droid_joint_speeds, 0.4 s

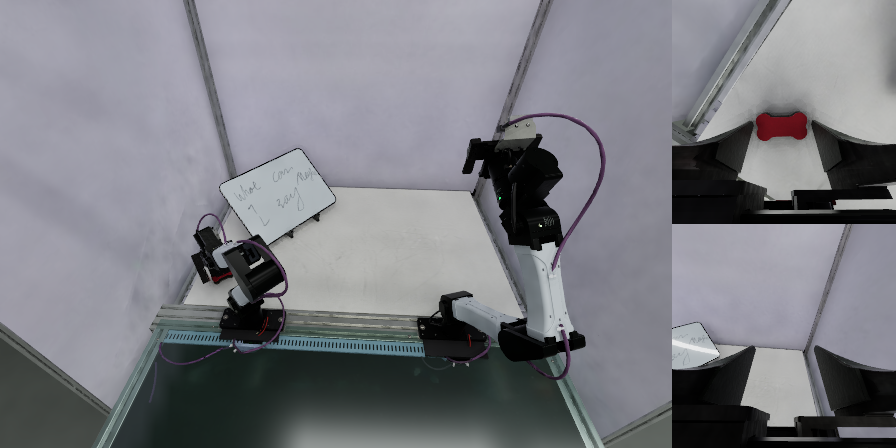R joints 16 37 86 -33 16 -12, 172 -312 533, 96 0 26, -4 -99 13, 88. L joints 46 54 16 -10 7 7, 173 466 29, 55 40 -73, 60 -80 1, 87. Camera -538 17 894, 75 4 -66, 6 -100 0

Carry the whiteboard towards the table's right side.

[0.00, 0.00, 0.00, 0.00, 0.00, 0.00, 0.00, 0.06, 0.19, 0.29, -0.04, 0.56, -0.12, 0.03]
